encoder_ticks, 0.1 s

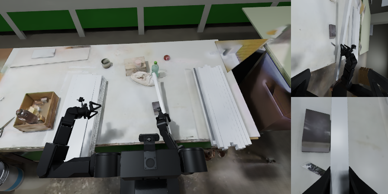R joints -6 6 26 -104 21 -14 69, 437 -139 89, 75 -20 -63, 7 -92 38, 24. L joints 11 -68 0 105 133 24 -62, 391 331 312, 38 -81 -45, 4 -47 88, 89. Camera -156 16 1273, 55 -1 -84, -4 -100 -2
1977,2112,2345,859,2286,1890,2829,24,2175,1274,2045,3246,3557,2318,1344,89

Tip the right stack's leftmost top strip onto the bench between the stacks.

1965,2085,2373,863,2318,1888,2826,0,2175,1274,2045,3246,3557,2318,1344,90
